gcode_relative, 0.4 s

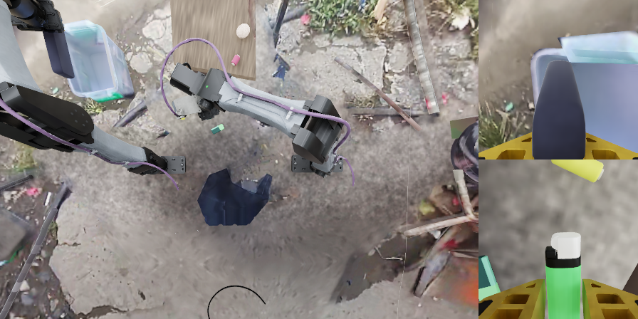R 206 123 82, 4 32 -95, 95 28 13, 19. L 407 520 214, 29 42 -86, 16 -91 -39, 17. Camera 47 -6 725, -4 0 -100, -1 -100 0

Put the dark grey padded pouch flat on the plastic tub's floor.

T1 G91 G1 X0.0 Y0.8 Z0.4 A-0.2 B0.1 C0.0 S0.0
T2 G91 G1 X0.7 Y-0.8 Z0.8 A0.1 B-0.2 C-0.4 S0.0
